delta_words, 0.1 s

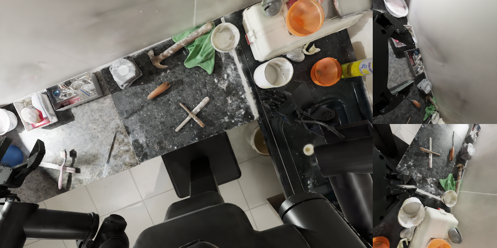R 263 707 32, -36 87 35, 70 1 71, 7. L -531 601 -100, 7 58 81, 100 -4 -6, 103. Camera 880, -3 99 -10, 100 3 0

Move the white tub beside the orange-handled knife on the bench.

R right 16 down 14 away 14 cw 5 open 36
